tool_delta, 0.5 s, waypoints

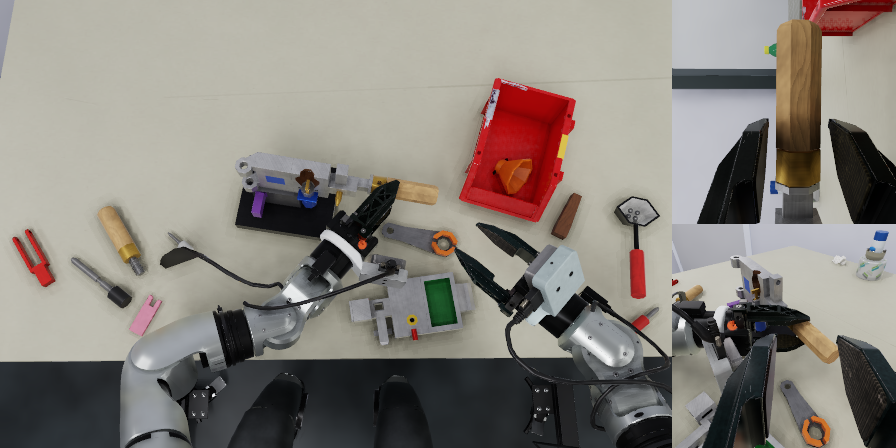R 153 639 150, -73 12 68, 68 0 73, 35. L 70 722 235, 65 2 76, -2 100 -1, 35. Camera 823, 0 97 26, 100 0 0

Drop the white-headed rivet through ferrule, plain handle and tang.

R500500500500500500500 L494489458481500502501
